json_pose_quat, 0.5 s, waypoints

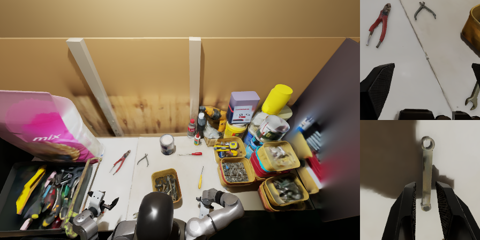R 158 -218 17, -8 2 -100, 20 98 0, 19. L 160 291 187, 76 -27 -59, -31 -95 4, 82. Camera -50 -61 1051, 66 0 -75, 3 -100 2
{"right": {"position": [0.158, -0.218, 0.017], "rotation": [0.042, -0.100, -0.994, -0.006], "gripper": 0.019}, "left": {"position": [0.160, 0.291, 0.187], "rotation": [0.089, 0.882, -0.130, 0.445], "gripper": 0.082}}

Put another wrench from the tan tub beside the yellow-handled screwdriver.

{"right": {"position": [0.158, -0.209, 0.075], "rotation": [0.053, -0.099, -0.994, -0.010], "gripper": 0.020}}
